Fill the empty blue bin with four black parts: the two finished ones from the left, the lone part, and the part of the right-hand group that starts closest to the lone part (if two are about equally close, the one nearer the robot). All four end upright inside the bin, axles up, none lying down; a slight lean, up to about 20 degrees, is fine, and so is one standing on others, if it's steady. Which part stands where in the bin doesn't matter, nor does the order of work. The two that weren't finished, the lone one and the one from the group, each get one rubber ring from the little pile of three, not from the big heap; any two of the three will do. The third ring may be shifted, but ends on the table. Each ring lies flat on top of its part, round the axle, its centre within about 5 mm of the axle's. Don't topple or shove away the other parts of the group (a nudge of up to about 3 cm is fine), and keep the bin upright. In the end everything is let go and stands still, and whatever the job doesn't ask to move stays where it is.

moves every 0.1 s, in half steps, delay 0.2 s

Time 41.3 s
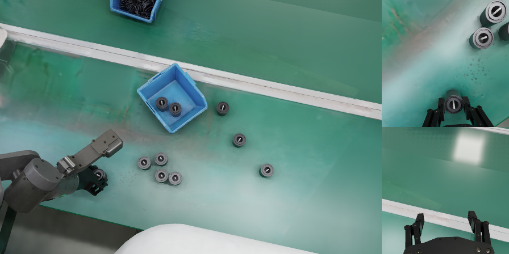C575 R610678315497560580600497506072e581666194 L446723281520596519567501426030e379603249

L500500500500500500495
L500490500500500500505
L500480500
L513462512500494500500
L523450524500488500500
L539450541504486497500
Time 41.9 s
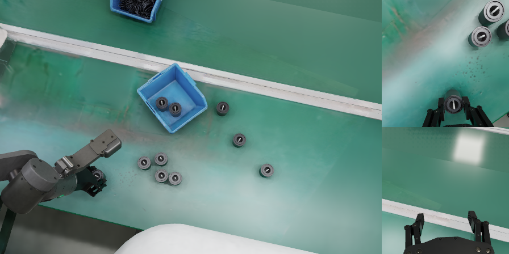C575 R610678315497560580600497506072e581666194 L446719280519596518569500427030e379602248

L545458550504486497500
L544466546502490500500
L547470548502490500500
L551472551502488500500
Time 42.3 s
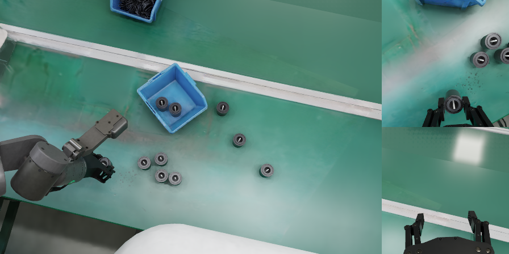C575 R610678315497560580600497506072e581666194 L452712287518596520576500435030e379603251

L546476552504490499500
L548478553504490499500
L550480555502486500500
L548480553504488499500
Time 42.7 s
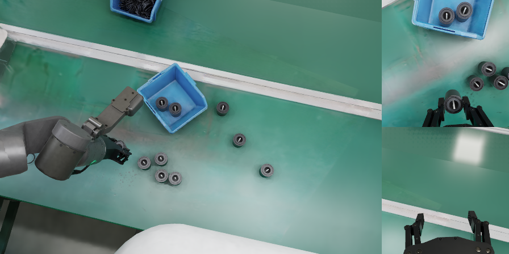C575 R610678315497560580600497506072e581666194 L462707297515596522582500443030e384607263

L547484551504488499500
L552486553502486500500e539528549
L547486551502488500500e538528543
L546490546500488498500
